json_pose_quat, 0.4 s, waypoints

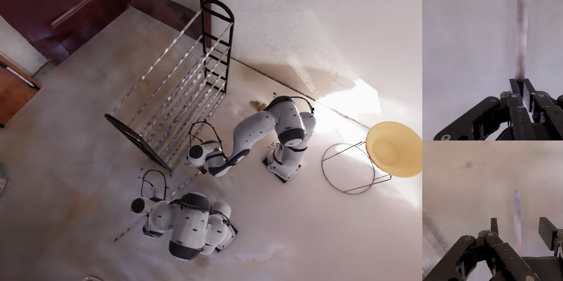R 302 133 130, -1 0 -100, -99 13 1, 52. L 312 499 56, 0 0 -100, -100 6 0, 11. Camera 46 272 1456, 24 -22 -95, -68 -73 0
{"right": {"position": [0.302, 0.133, 0.130], "rotation": [0.002, 0.661, -0.750, -0.002], "gripper": 0.052}, "left": {"position": [0.312, 0.499, 0.056], "rotation": [0.001, 0.686, -0.728, 0.000], "gripper": 0.011}}

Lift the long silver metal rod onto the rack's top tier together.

{"right": {"position": [0.301, 0.145, 0.131], "rotation": [0.001, 0.679, -0.734, 0.002]}, "left": {"position": [0.311, 0.492, 0.058], "rotation": [0.001, 0.686, -0.727, -0.001], "gripper": 0.000}}
